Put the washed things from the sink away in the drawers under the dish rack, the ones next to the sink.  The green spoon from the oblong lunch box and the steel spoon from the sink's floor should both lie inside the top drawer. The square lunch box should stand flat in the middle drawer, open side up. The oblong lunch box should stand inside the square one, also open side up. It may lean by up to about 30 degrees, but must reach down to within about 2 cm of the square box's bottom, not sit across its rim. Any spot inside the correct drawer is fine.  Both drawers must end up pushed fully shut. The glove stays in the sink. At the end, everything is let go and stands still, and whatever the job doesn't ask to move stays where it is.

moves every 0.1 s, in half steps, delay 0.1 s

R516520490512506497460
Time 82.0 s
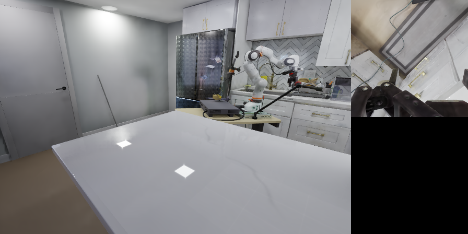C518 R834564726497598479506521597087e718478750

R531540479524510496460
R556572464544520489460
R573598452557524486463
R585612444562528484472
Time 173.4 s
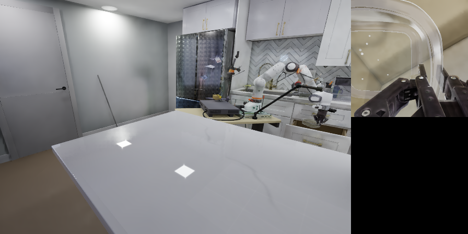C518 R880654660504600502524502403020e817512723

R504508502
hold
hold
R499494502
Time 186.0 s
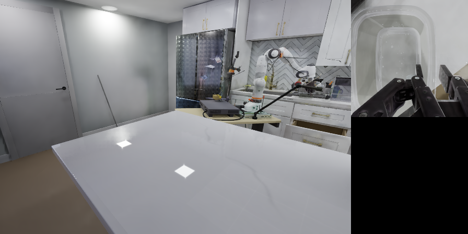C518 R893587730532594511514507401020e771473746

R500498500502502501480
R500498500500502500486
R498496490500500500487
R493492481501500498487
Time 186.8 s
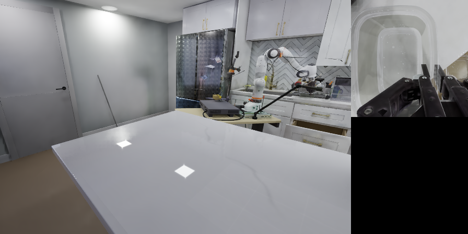C518 R890584721532594513514509401014e768473745

R445454345503482503490
R449458338503480503490
R461492346503482508490
R470524354504484511490
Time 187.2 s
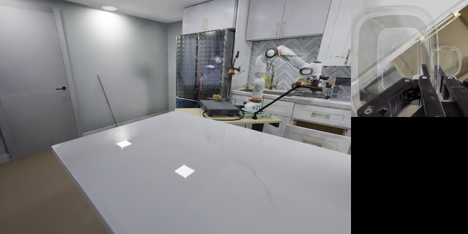C518 R880577697529594516520511403014e767473741

R487576369504490515490
R502620376502494519490
R516658393503496523490
R525680406503498523490
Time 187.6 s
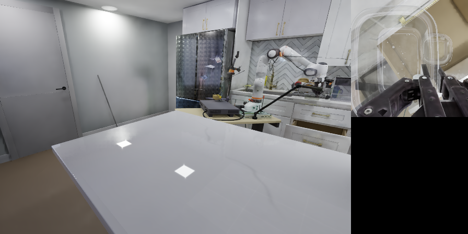C518 R875588680522596519521514403014e775476734

R534690416501500522490
R538692421497500521490
R542694427496498518490
R542694431494498517490
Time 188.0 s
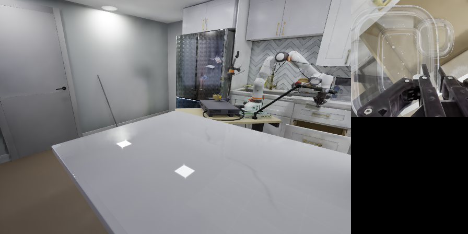C518 R877614672512597520517518403014e792487724

R542696436493498516490
R543698440493498516490
R543702445491498516490
R546704448491498516490
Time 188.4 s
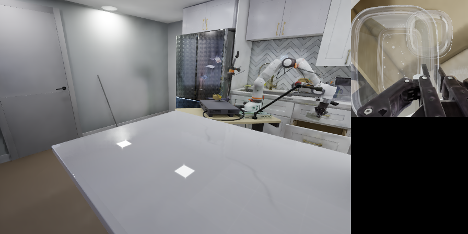C518 R880639666504598520515519403014e807503716

R543690454489496515490
R541674459490496513490
R534642465489496510490
R528616467489494510490
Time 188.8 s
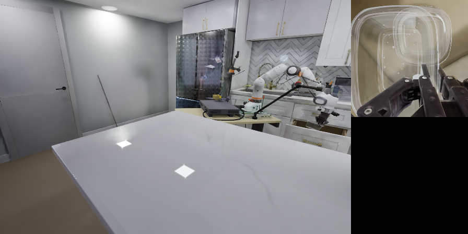C518 R884663663499598519514519403014e816521712

R520582470490494508490
R515560476490494507490
R508542482490494507490
R502530486492494507490
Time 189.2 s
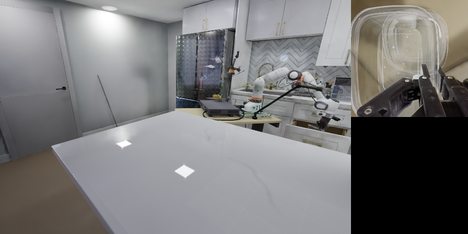C518 R887671661498599517514517402014e819530710

R497526488492496507490
R493524490494496508490
R490524493494494508490
R490526493495494506490
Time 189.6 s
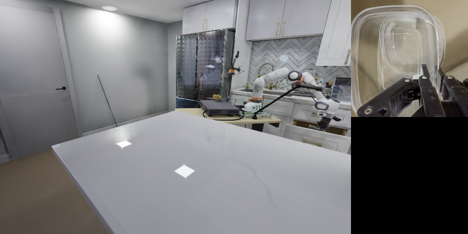C518 R888671660498599516514516402014e820532710

R493524497495496506490
R496516498
R499508497
hold
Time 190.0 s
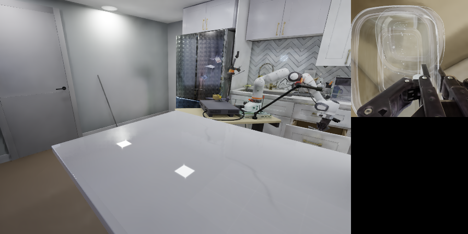C518 R887674660495599513515514402014e821534711

R501496498
R498494499
R497496501
R498496504
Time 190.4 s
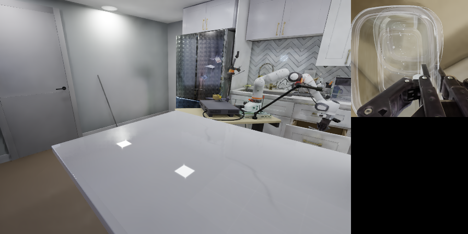C518 R887674659495599513515513402014e821535711

R498496504
R498496504
R498498504
R498496504
R498496504
R494524504498500495490
R491550505495500491490
R489582504492500488490
R491608505493500486490
R494612504495498487490
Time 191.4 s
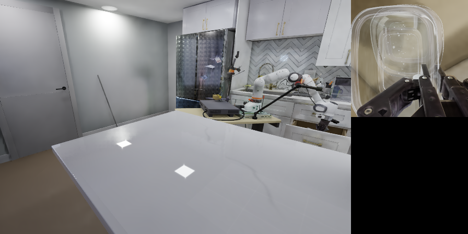C518 R885681660497599510515511402014e822538711

R498606499494498489490
R505586494496498489490
R516572490498498490490
R521556488498498490490
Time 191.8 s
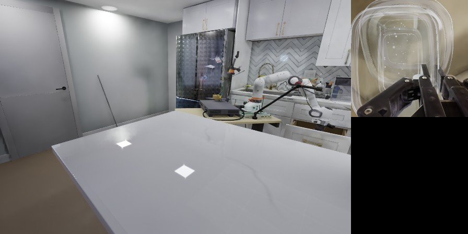C518 R883694661498600508515509402014e822545710

R521548488500498491490
R520540489500498491490
R518534490500498491490
R517528492500498491490
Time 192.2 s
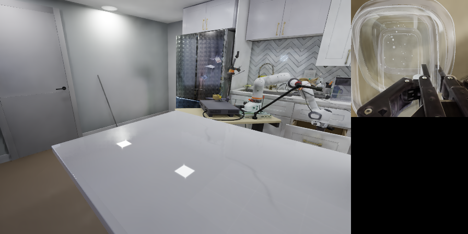C518 R883699661499600508515508402014e823550709

R515524491500498491490
R514520493500498491490
R512516492499498493490
R512516492499498493490
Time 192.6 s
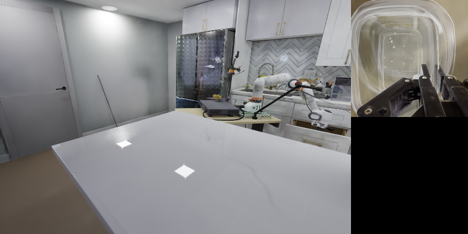C518 R884700660499600508515508402014e822552709

R511514494499498493490
R511514494499498493490
R509514495
R506512496
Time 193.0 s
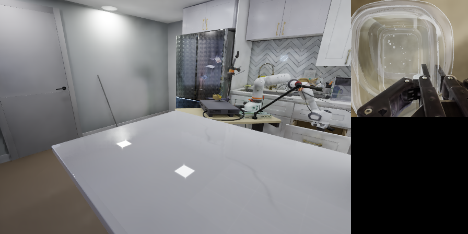C518 R885701660501600508516507402014e822553709

R503506497
hold
hold
R499496502
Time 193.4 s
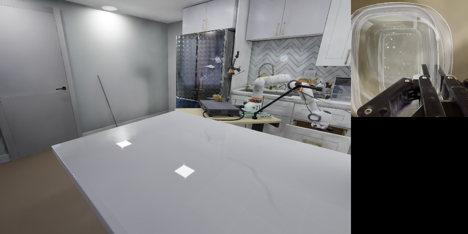C518 R885702659502600508517507402014e822554709

R499496502
R498498504
R497498503
R497498501
R497498501
R497498501
R497498501
R497498501502500501527
R497498501502500501527
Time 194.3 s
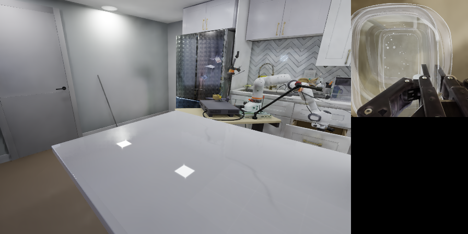C518 R886702659503600508517507402014e822554709

R497498501502500501527
R497498503502500501518
R498498504502500501509
R498498504
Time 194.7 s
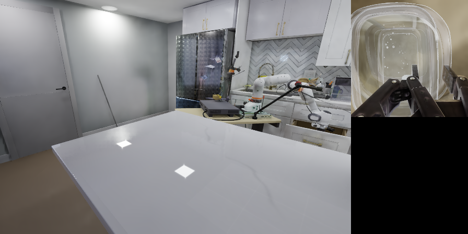C518 R885702659503600508516507402040e822554708

R498498504
R498498504
hold
hold
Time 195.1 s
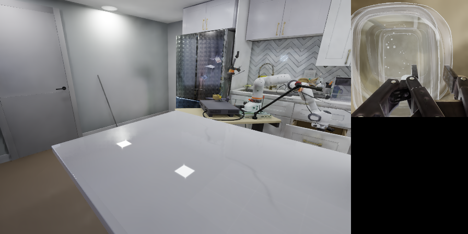C518 R885702660502600508516508402040e822554708

hold
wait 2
R500490500
R499484497
R499470497
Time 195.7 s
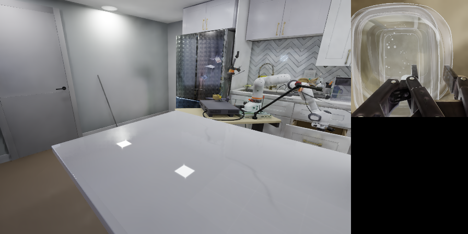C518 R886701659503600508517508402040e822553708

R495456498
R492434498
R489416499
R485388500
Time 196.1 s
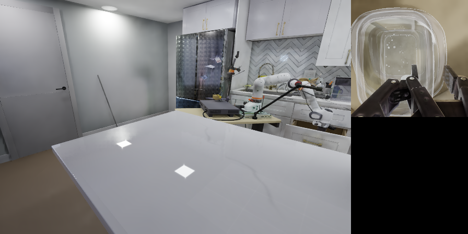C518 R887694658503600509517508402040e822547708

R482368501
R478364501
R476368504
R474392508
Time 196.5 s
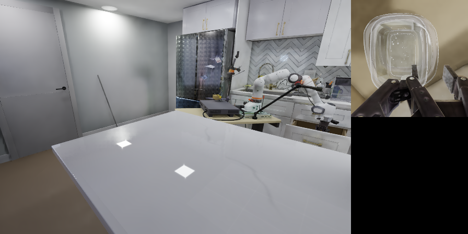C518 R888676657504599510517509402040e820534710

R474416510496500505500
R476448509496500505500
R478470505496500505500
R482486501494500504500
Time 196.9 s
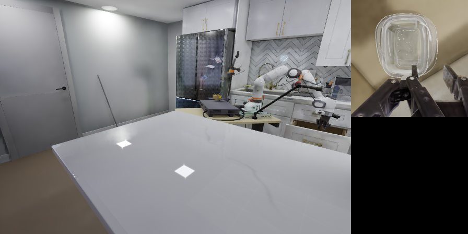C518 R886665659504599511516510402040e818524712

R486494496494500504500
R490498493494500504500
R493498492494500504500
R495498491494500504500
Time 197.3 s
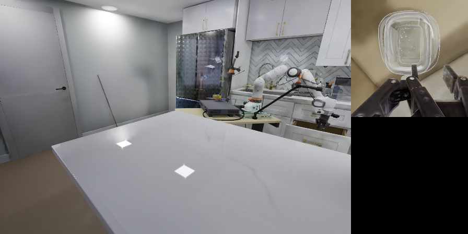C518 R885664660504599511516510402040e818522712

R495498491494500504500
R496498494494500504500
hold
hold
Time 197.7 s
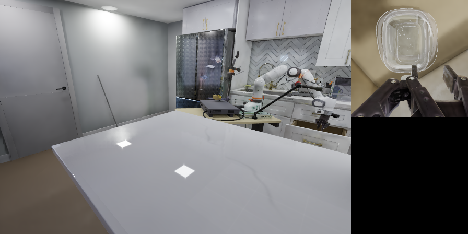C518 R885664659502600509517508402040e818522713

hold
hold
hold
hold
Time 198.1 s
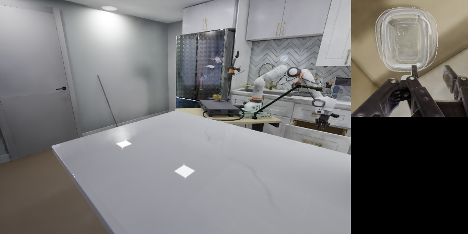C518 R884664659501600508516508402040e818522714

hold
hold
R498486495
R492472488
R477446470498498499500
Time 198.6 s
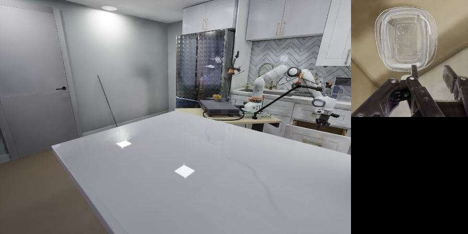C518 R884663658502600508516507402040e818521714

R462424454497496501500
R432416432499488497500
R410418417502480495500
R389438405504470491500
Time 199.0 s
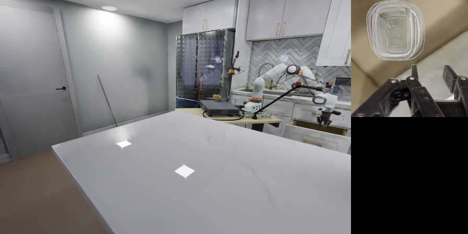C518 R879654650502600504518504402040e814516713

R378458400508464488500
R387496415511456485500
R405526433512452483500
R436566462515452481500
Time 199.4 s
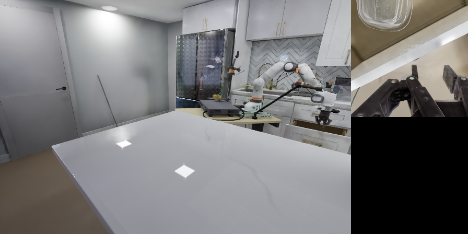C518 R858649632506600507537504407040e804510704

R460594482515452481500
R490610498515464481500
R513616501512478479500
R541600508512490479500
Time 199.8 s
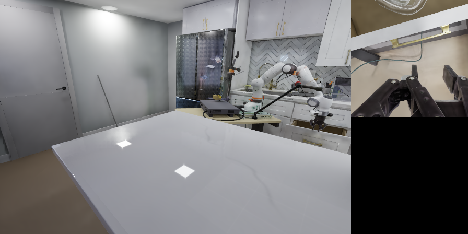C518 R850660632509598516554508416040e799514695

R556580512510498478500
R563556516510502478500
R565540516510504478500
R565530521513502477500
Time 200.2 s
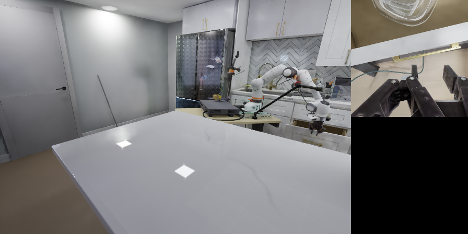C518 R855669638516596521555509417040e799521691

R565524525515502476500
R578524542519502473500
R598524565525502470500
R624522594532502464500
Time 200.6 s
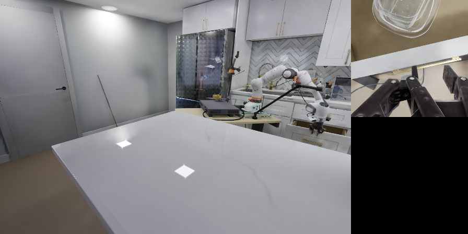C518 R860670642523594526555509417040e798523689

R645520617538502460500
R656514631543502458500
R660512637544502456500
R659508634543504458500
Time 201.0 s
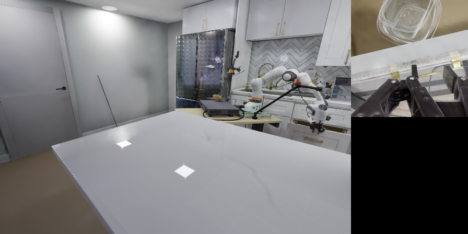C518 R874671657535586538557512419040e798527687

R653506627542504462500
R646504619538504465500
R641504610535506467500
R626504595529506471500
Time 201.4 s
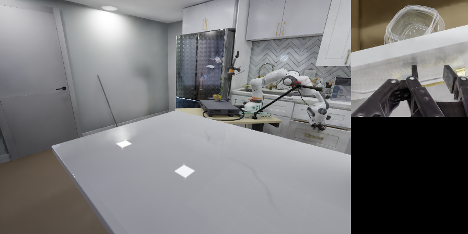C518 R893672677546573551559518421040e800534685

R613504580524506476500
R596504559517506481500
R583504544514506484500
R569506527510508487500
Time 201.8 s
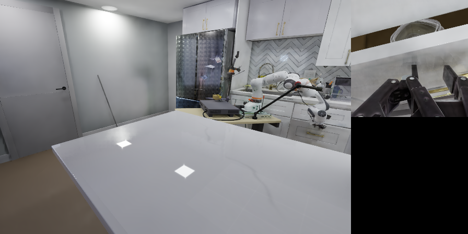C518 R908671693552563558561520423040e803541687

R559508516509508489500
R549508507507508490500
R545510503506508492500
R537510495506508492500
